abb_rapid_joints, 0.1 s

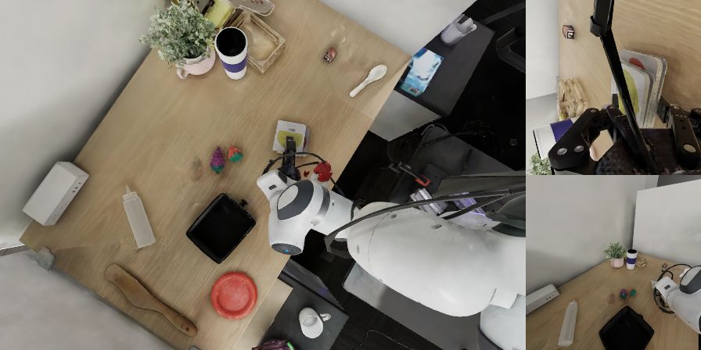R joints 34 37 -15 -124 -73 135 60, 550 17 43, 34 -72 -61, -26 55 -79, 52. Camera 537 194 902, 4 -7 -100, -86 -51 0
MoveAbsJ [33.6,36.5,-15.4,-123.5,-73.5,134.5,60.3], vmax, fine, tool0;
g_MoveTo 52.4;

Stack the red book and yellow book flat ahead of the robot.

MoveAbsJ [26.3,28.3,-12.8,-128.9,-66.6,145.4,48.8], vmax, fine, tool0;
g_MoveTo 69.8;
